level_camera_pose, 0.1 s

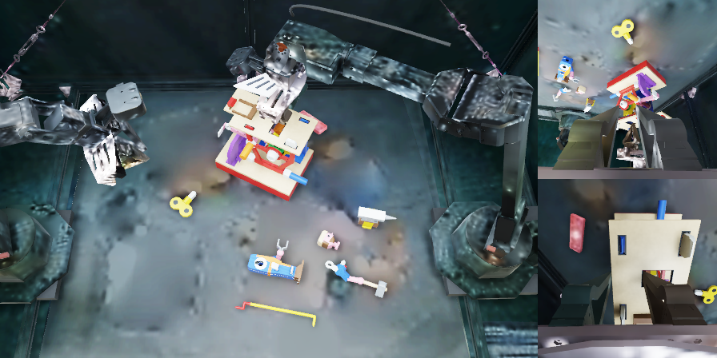R 40 795 551, -1 100 0, -45 0 -89, 36. L -213 726 419, 58 79 21, -36 1 93, 18. Camera 961, 1 89 45, 100 -1 0
R510699388499600500455500411036 L447682355558579521464501593018

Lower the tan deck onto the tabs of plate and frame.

R510700388499600500455500411000 L447681355558579521464501593017
